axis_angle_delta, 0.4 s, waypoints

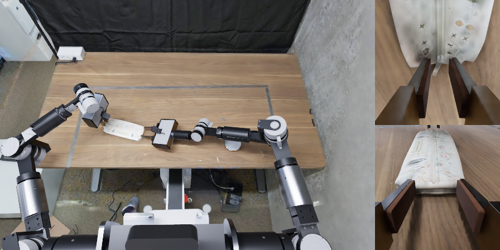R 531 147 23, 25 88 -41, 96 -28 0, 41. L 584 358 34, 0 -1 -100, -97 25 -1, 17. Camera 43 -45 1098, 44 -2 -90, -1 -100 2

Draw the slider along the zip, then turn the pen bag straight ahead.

right position: 0.1 0.6 -0.4; rotation: 0.58 -0.11 0.81 0.1; gripper: 3.9
left position: 0.0 0.0 -0.7; rotation: 0.51 0.58 -0.64 0.2; gripper: 1.6
